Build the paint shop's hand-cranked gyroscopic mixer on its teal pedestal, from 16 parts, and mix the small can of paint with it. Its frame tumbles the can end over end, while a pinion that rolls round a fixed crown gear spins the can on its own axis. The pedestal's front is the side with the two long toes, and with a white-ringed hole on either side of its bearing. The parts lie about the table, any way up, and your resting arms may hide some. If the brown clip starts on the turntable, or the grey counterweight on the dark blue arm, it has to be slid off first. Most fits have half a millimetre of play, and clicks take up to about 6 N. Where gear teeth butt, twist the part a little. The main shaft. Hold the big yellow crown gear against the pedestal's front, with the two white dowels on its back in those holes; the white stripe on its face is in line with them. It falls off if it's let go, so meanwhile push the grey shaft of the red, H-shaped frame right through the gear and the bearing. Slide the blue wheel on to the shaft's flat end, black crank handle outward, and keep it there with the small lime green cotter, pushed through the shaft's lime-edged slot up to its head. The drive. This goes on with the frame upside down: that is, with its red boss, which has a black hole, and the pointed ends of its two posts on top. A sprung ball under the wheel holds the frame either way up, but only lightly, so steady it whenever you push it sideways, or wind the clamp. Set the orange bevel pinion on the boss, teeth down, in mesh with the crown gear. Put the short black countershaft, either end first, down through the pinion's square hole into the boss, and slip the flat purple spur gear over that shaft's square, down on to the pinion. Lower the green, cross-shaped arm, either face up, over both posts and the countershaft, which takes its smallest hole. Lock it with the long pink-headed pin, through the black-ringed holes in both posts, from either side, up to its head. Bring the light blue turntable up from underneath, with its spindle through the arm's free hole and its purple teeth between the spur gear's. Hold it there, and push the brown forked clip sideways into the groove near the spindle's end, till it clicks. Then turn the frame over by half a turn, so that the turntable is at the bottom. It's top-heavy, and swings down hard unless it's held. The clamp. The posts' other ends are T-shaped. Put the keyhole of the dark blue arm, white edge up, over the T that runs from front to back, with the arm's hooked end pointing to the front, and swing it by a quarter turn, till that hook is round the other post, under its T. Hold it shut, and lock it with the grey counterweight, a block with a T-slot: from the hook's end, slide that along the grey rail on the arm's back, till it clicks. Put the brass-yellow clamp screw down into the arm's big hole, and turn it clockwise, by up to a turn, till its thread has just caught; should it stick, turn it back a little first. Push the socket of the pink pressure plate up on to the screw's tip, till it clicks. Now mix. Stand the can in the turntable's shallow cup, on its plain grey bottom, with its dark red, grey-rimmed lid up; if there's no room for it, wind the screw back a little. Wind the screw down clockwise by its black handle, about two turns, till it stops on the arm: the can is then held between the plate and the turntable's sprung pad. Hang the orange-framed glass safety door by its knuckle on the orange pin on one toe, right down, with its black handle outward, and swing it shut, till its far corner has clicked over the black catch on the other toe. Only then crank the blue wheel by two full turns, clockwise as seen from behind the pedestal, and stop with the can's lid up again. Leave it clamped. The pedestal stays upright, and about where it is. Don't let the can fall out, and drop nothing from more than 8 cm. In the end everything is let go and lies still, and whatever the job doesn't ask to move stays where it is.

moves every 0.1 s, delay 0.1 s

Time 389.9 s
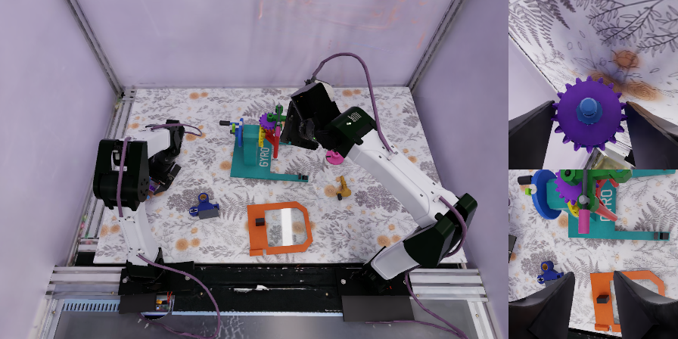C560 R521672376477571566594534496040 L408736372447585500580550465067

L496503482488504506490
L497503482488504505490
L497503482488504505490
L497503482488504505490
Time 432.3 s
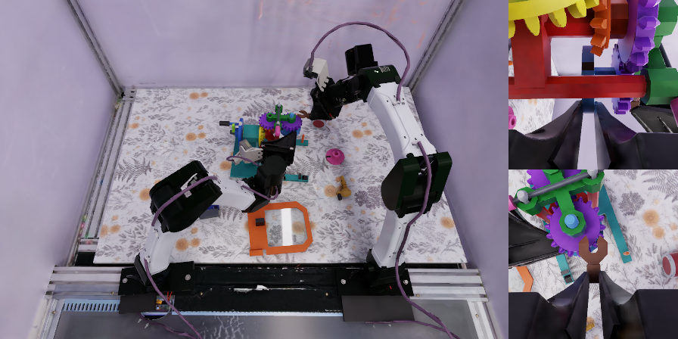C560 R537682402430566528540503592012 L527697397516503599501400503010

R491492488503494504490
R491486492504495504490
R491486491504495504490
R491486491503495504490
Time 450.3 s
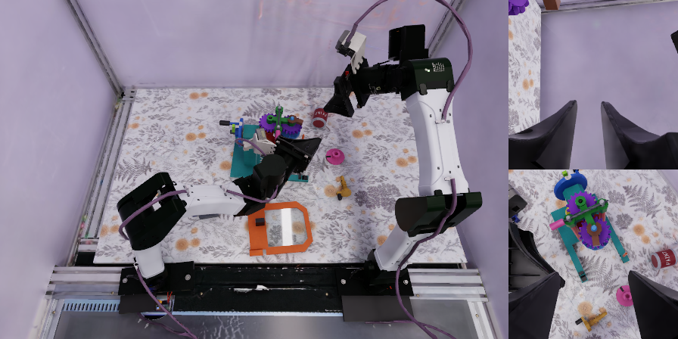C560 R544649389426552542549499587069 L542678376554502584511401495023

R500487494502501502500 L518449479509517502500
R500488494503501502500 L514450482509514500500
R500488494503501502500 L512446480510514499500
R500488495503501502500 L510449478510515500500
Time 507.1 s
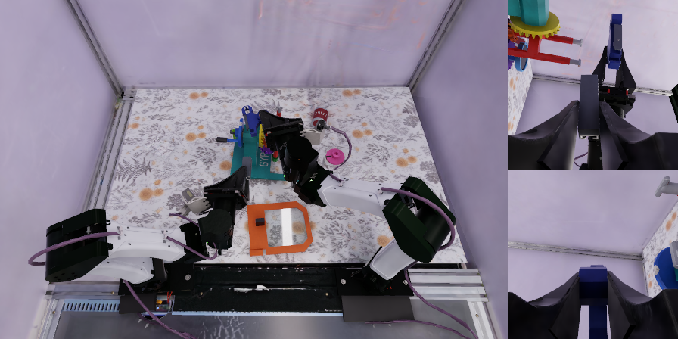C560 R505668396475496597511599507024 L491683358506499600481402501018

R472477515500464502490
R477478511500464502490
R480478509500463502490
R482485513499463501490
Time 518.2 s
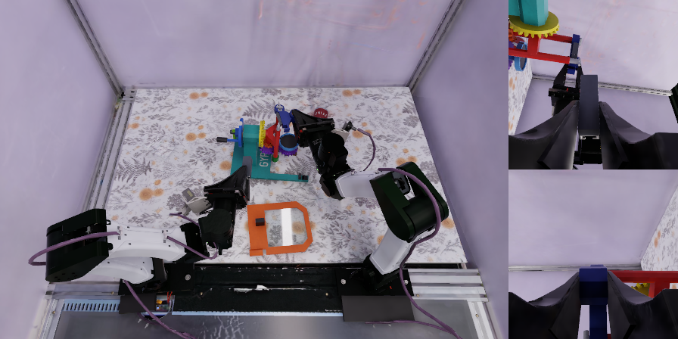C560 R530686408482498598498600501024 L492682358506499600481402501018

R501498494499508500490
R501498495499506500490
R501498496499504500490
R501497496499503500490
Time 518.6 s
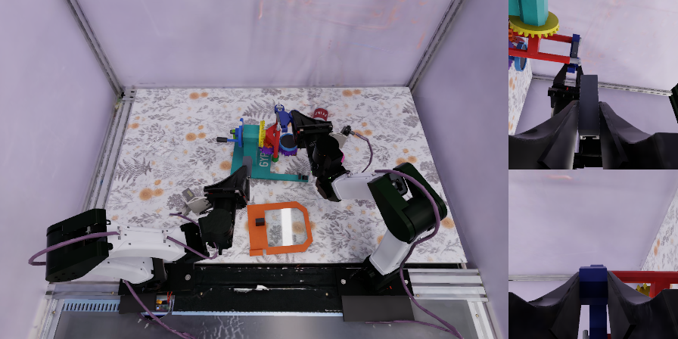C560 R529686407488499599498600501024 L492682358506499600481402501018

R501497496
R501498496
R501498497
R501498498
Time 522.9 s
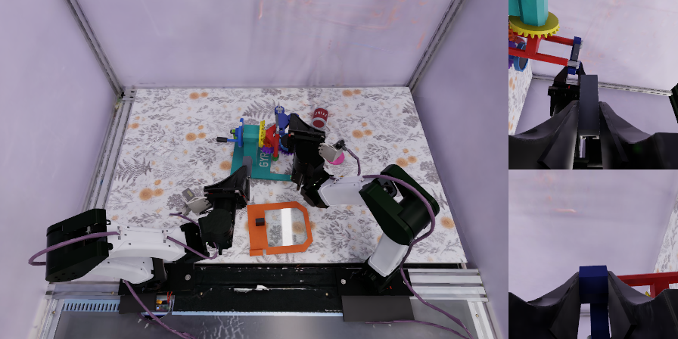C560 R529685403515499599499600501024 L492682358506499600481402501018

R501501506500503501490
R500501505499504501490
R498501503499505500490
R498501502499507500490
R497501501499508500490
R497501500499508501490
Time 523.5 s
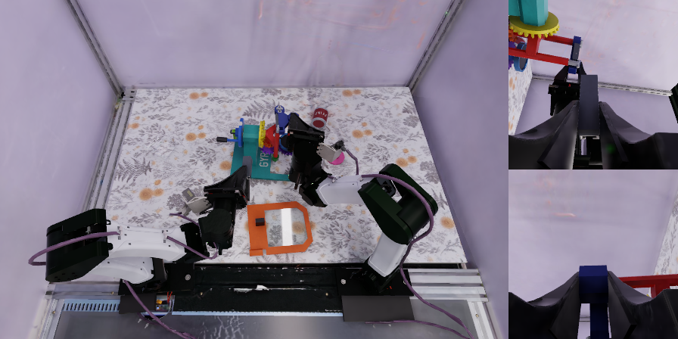C560 R529685403520500598499600500024 L492682358506499600481402501018

R497501499499508501490
R496501498500507501490
R496501497500508500490
R496501498500506500490
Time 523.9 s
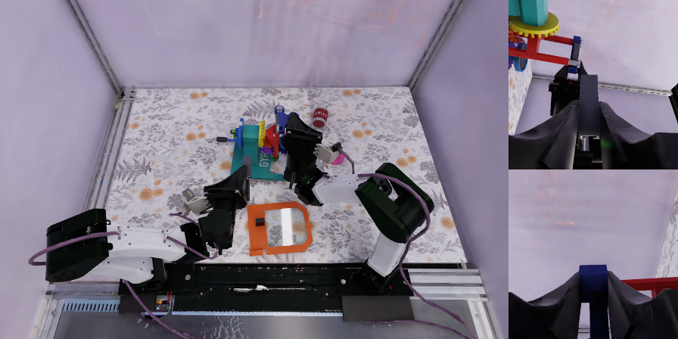C560 R529685403526500596498600500024 L492682358506499600481402501018

R495501498500504500490
R495501498
R495501498
R495501498
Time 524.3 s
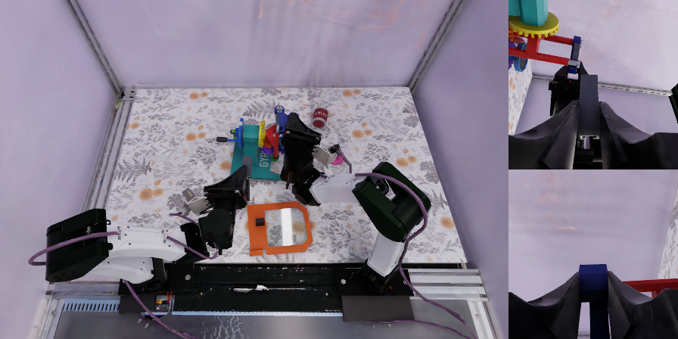C560 R529685403529500596498600500024 L492682358506499600481402501018

R495501499
R495501499
R495501499
R495501499
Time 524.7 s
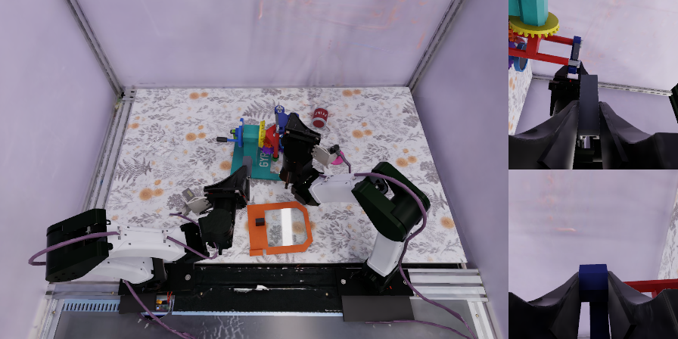C560 R529685403530500595498600500024 L492682358506499600481402501018

R496501499
R496501499
R496501499
R496501499
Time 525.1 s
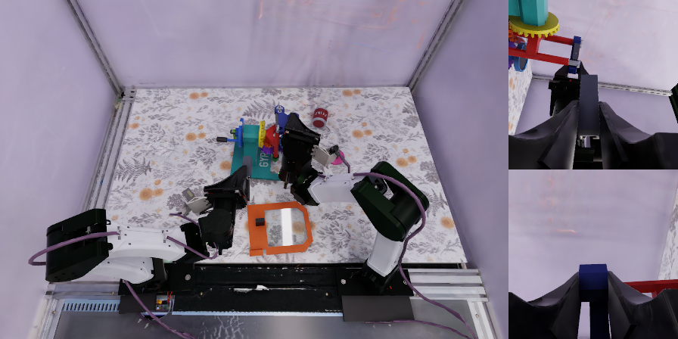C560 R529685403531500595498600500024 L492682358506499600481402501018

R497500498501501499490
R498501498501504499490
R500501500501499498490
R502502503500493498490
R501502504499487497490
R502503505498483497490
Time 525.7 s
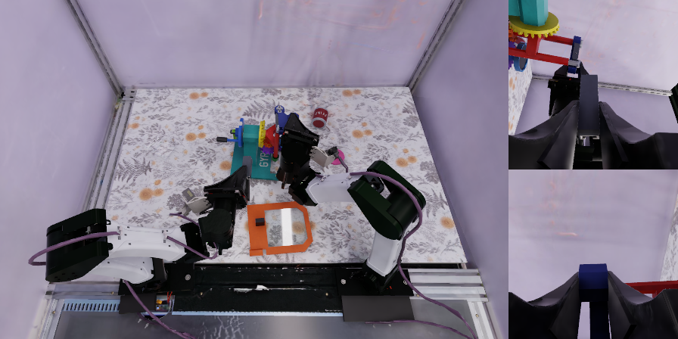C560 R529686403533499595498600501024 L492682358506499600481402501018

R501503504498482497490
R500503504498482497490
R499503502498486497490
R500503501498489497490
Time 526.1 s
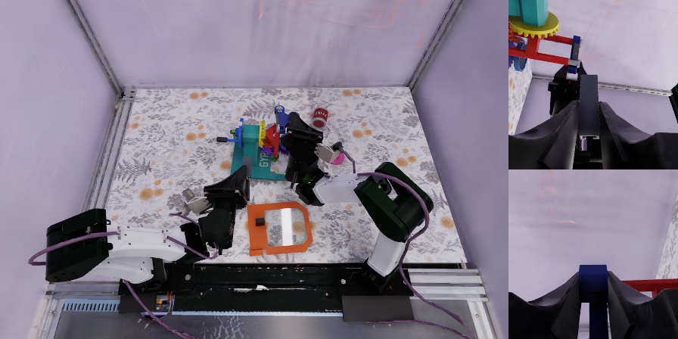C560 R530686404522500597498600501024 L492682358506499600481402501018

R498503499498492498490
R496503497498494498490
R496502496497495498490
R496502496497496498490
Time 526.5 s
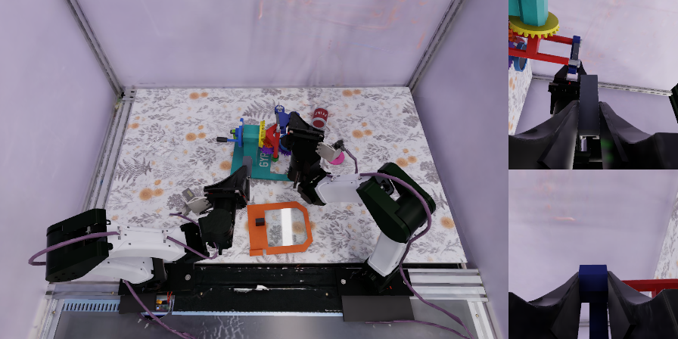C560 R530685404520500598499600500024 L492682358506499600481402501018

R495501495497497498490
R495501495497498498490
R495501496497498498490
R496501496497497498490
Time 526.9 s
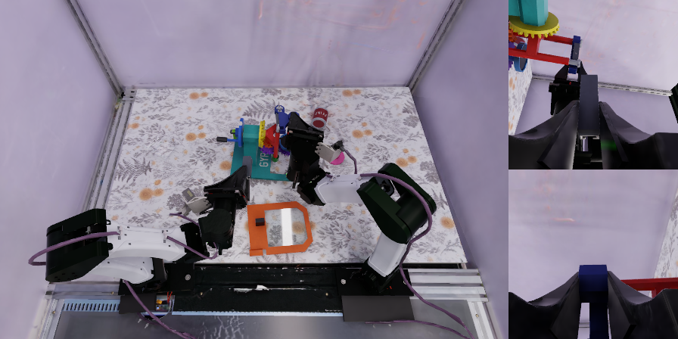C560 R529685404522501598498600499024 L492682358506499600481402501018

R496501496498496498490
R496501497498496498490
R496501497498496498490
R496501497498496498490
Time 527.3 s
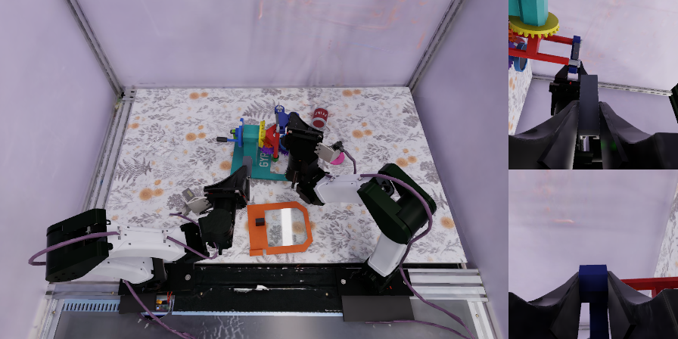C560 R529685404522502597499600499024 L492682358506499600481402501018

R496502498498496499490
R496502498499496499490
R496502498499496499490
R497502498499496499490
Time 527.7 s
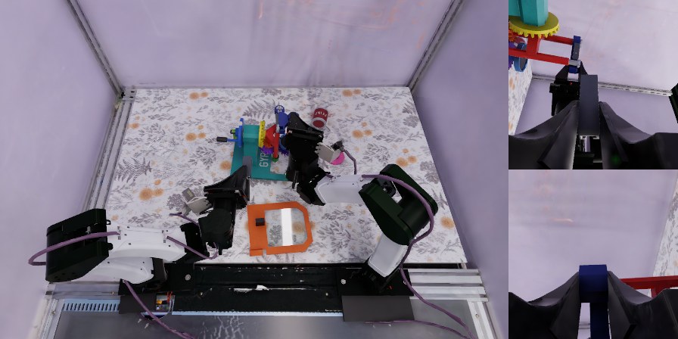C560 R529685403522502598499600498024 L492682358506499600481402501018

R497502498499496499490
R496502498499496499490
R496502498499496499490
R496502498499496499490
R497501498500502499490
R498500497502507500490
R499501497503507500490
R498501498503506500490
R498501499503504500490
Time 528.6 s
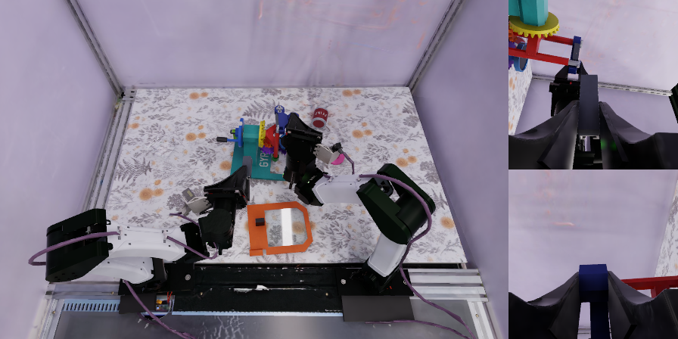C560 R529685403526501596498600500024 L492682358506499600481402501018

R498501499503503499490
R497501499503502499490
R497501499503502499490
R497501499502502500490
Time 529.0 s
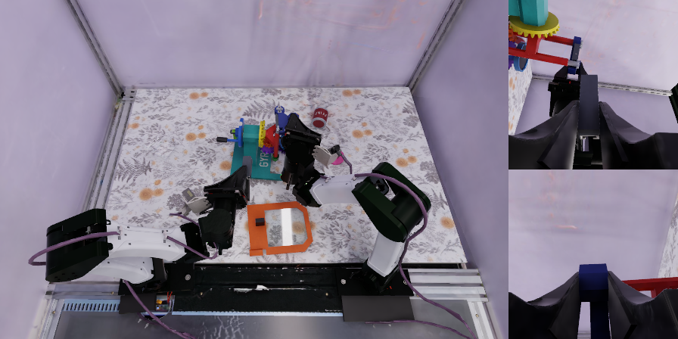C560 R529685402529499596499600502024 L492682358506499600481402501018

R497501499502503500490
R497501499501504500490
R497501499500505500490
R497501498499506500490
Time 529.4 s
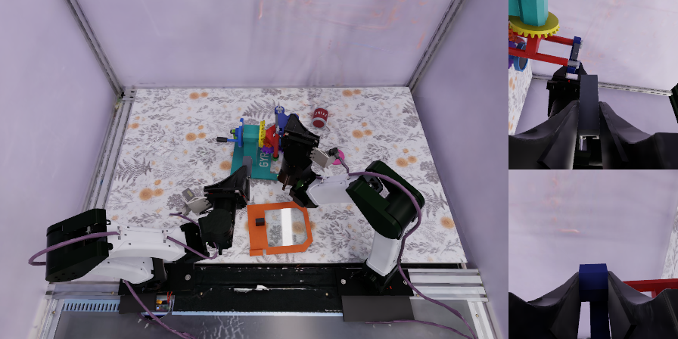C560 R529685402533497594498600503024 L492682358506499600481402501018

R497501498499506500490
R497501499499504500490
R497501499
R497501499
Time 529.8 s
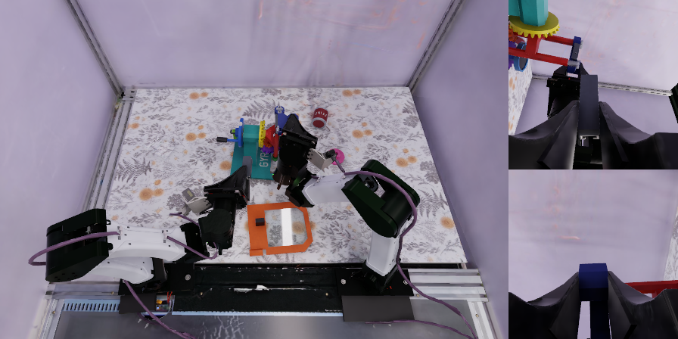C560 R529685402538498592498600503024 L492682358506499600481402501018

R497501499
R496501499
R496501499
R496501499
R496501499
R496500499
R496501499
R496501499
R496501499
R496500499
R495500500500497499490
R494498501500493498490
R494498502499487498490
R495498504498482498490
R494498504497476498490
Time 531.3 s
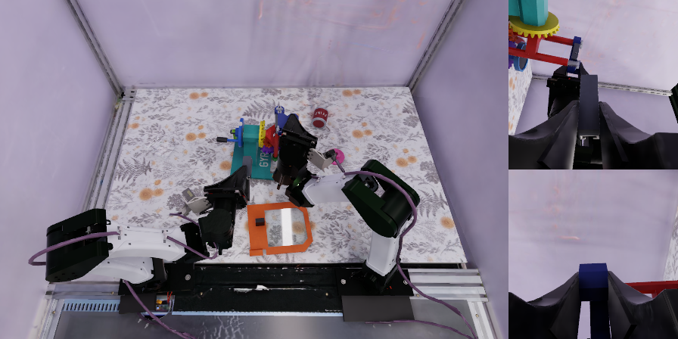C560 R529685402535498594499600503024 L492682358506499600481402501018

R492499504496473499490
R491499504495473500490
R491499503495473501490
R490499501497476501490
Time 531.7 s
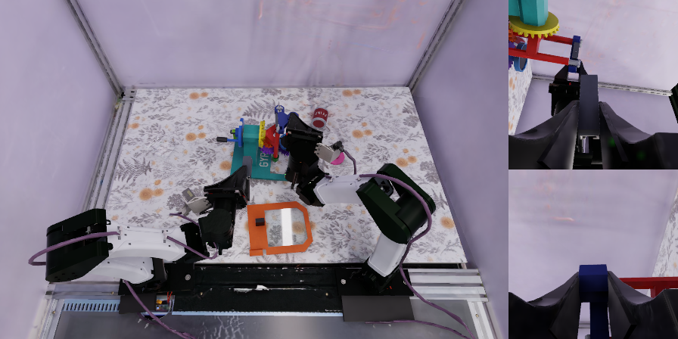C560 R529685404518501598502600499024 L492682358506499600481402501018

R489499499498480502490
R488500497499486502490
R487501495499490502490
R488501495499494502490
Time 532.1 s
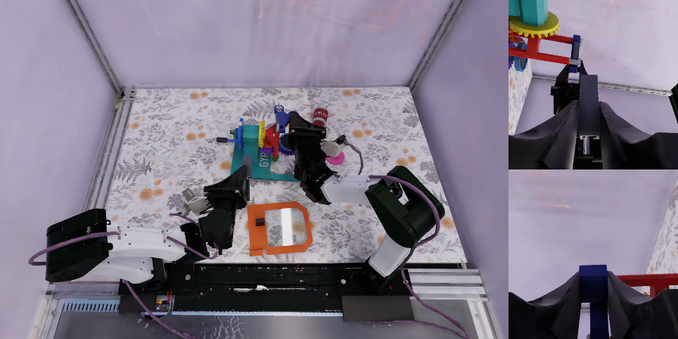C560 R529685404511502599502600498024 L492682358506499600481402501018

R488501495499497503490
R488500495499497503490
R488500496499496502490
R488501497499495502490
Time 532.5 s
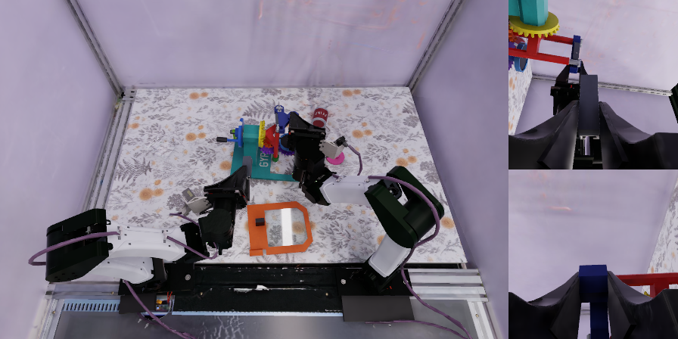C560 R529685404513502599501600498024 L492682358506499600481402501018

R488500497499495502490
R488500497499495502490
R489500497499495502490
R489500498499495502490
R488500498499494502490
R488500497499494502490
R488500497499494502490
R488500497499494502490
R488500498499494502490
R488500497499494502490
R490500499500495502490
R492501500502496502490
R493501500503497502490
R493501500503497502490
R493501499503497501490
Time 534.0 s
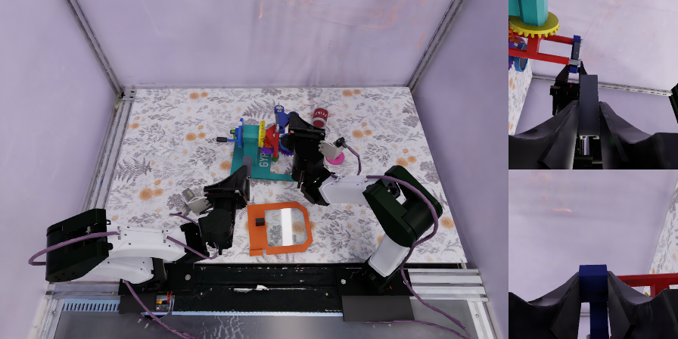C560 R529685404515501599500600499024 L492682358506499600481402501018

R493501499503496501490
R493501499503497501490
R493501499503497501490
R492501498503499501490
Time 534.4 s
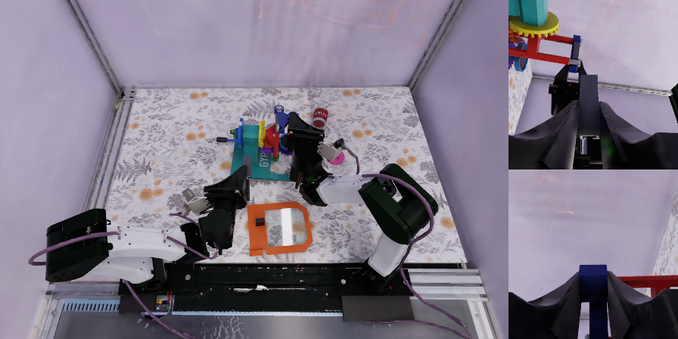C560 R529685404517499599501600501024 L492682358506499600481402501018

R491501497502500501490
R491501497501502501490
R490500498500502501490
R489500500499502501490
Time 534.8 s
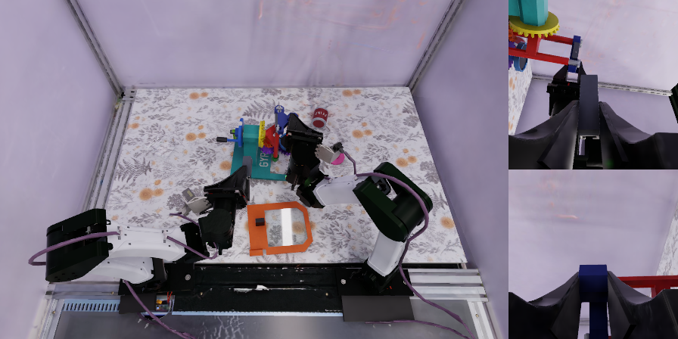C560 R529685403522497597500600503024 L492682358506499600481402501018

R488500500499501501490
R489500501498500500490
R489500501498500501490
R489500502
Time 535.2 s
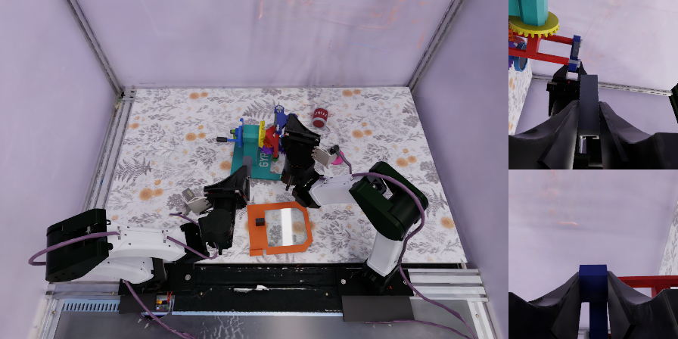C560 R528685402527498596500600502024 L492682358506499600481402501018

R489500502499497501490
R490500502500496501490
R490500502500496501490
R490500502500496501490
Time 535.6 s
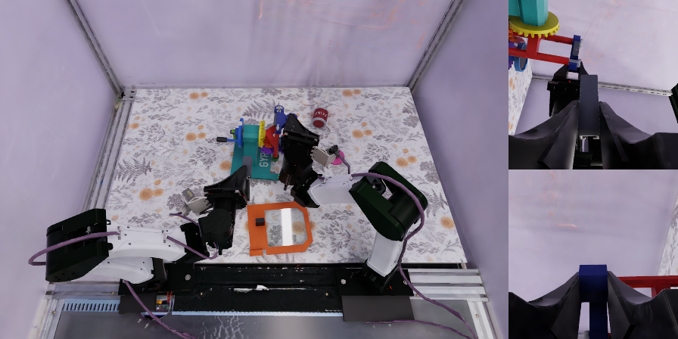C560 R528685402529498596500600502024 L492682358506499600481402501018

R490500502500496501490
R490500502500495501490
R490500502500495501490
R490500501500495501490
R490500501500495500490
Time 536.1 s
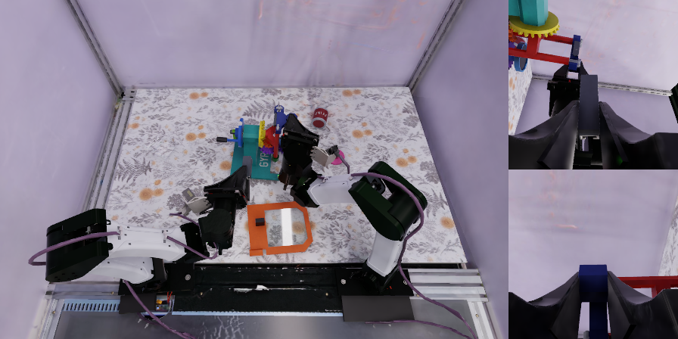C560 R528685402529499596500600502024 L492682358506499600481402501018

R490500502500495500490
R490500502500495500490
R490500502500495500490
R496500501500497500490
R500500501500499500490
R503500501500500500490
R503500501
R503500501
R503500501
R505500501501500500521
R507500502501500500521
R507500501501500500519
R513500502500504500500
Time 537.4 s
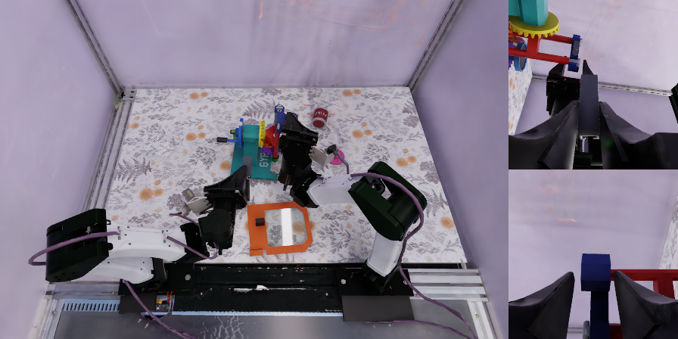C560 R525685402524498597500600502043 L492682358506499600481402501018

R518500503500502500500
R519500503500500500500
R520499504501492500500
R520497504501486500500
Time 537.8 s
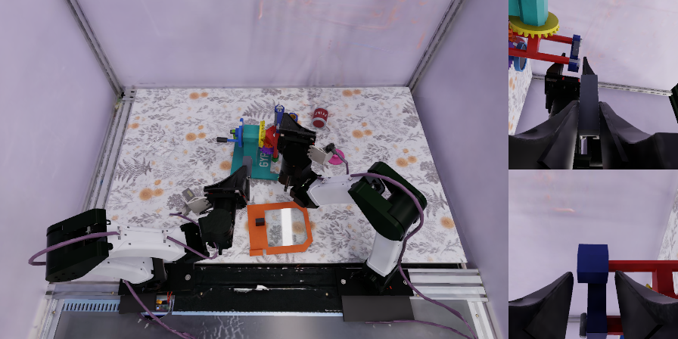C560 R523687402517500598501600500043 L492682358506499600481402501018

R521492504502482501500
R521489504503480502500
R517489503503478502500
R514490502503477502500
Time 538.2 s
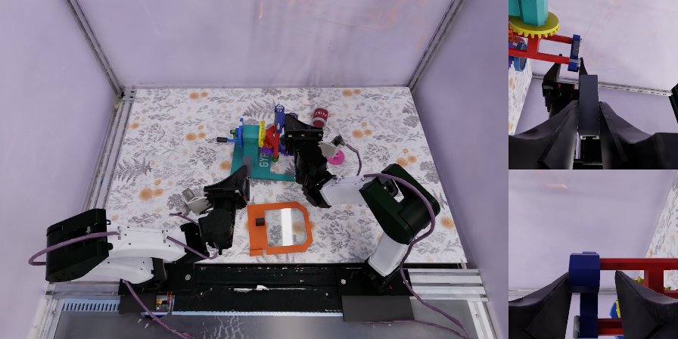C560 R525688403494501600502600499043 L492682358506499600481402501018

R512489501503477502500
R511489500503476502500
R511489500503476502500
R511489499503476502500
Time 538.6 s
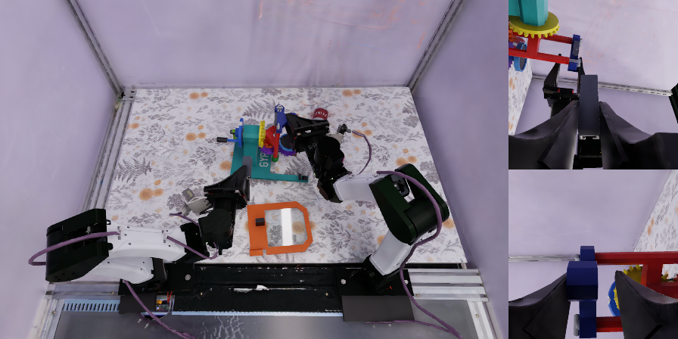C560 R525688405471501596501600499043 L492682358506499600481402501018

R511489499503481501500
R510489500503485501500
R510489502504492501500
R511488504504498501500
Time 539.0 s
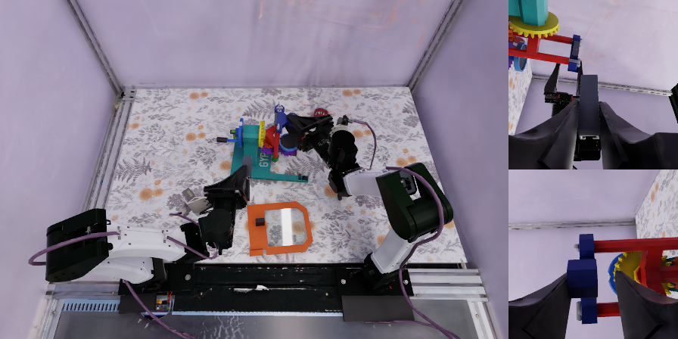C560 R524688403448502585500600498043 L492682358506499600481402501018

R515489508504503501500
R517489510504506501500
R519488512504507501500
R520488513504508502500
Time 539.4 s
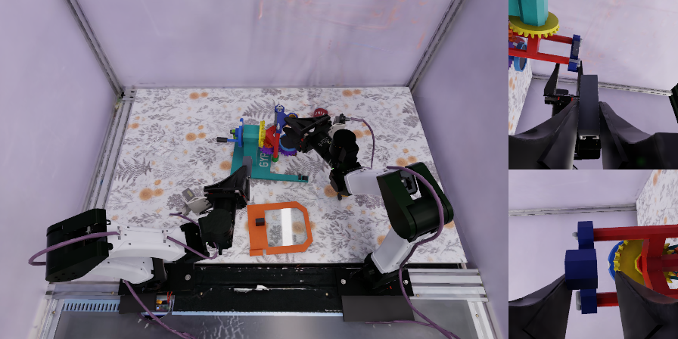C560 R523688401444502583500600498043 L492682358506499600481402501018

R518489512504508501500
R513489508504506501500
R507490505504504501500
R504491503504503501500
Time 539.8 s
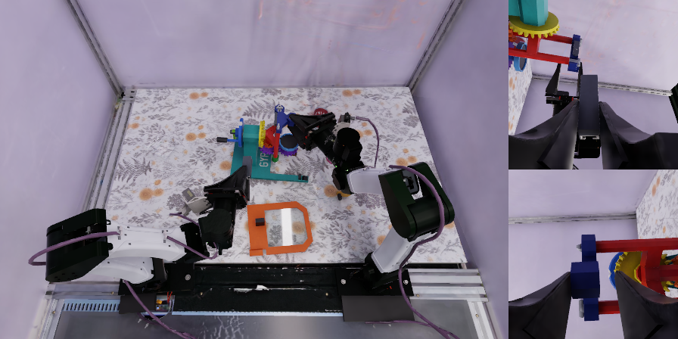C560 R527688404448502585500600498043 L492682358506499600481402501018

R503491502504502501500
R502493501503501501500
R501496500
R500498499
